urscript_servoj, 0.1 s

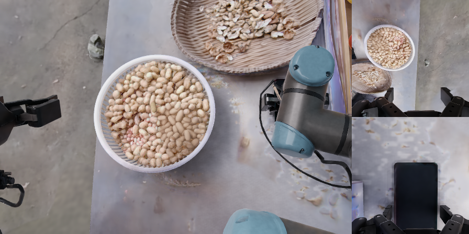R joints 75 -75 127 -142 -90 -14, 467 -197 8, 0 0 -100, 0 100 0, 88. L joints 72 -127 112 -103 -82 -17, 372 268 426, 48 -1 -88, -1 100 -2, 88. Camera 197 -59 1021, 24 14 -96, 3 -99 -14
servoj([1.3170, -1.3056, 2.2241, -2.4850, -1.5774, -0.2521]) # right
rq_move(0) # right
servoj([1.2510, -2.2128, 1.9624, -1.8001, -1.4310, -0.2914]) # left
rq_move(0) # left

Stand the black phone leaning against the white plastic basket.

servoj([1.3165, -1.2953, 2.2280, -2.4995, -1.5770, -0.2525]) # right
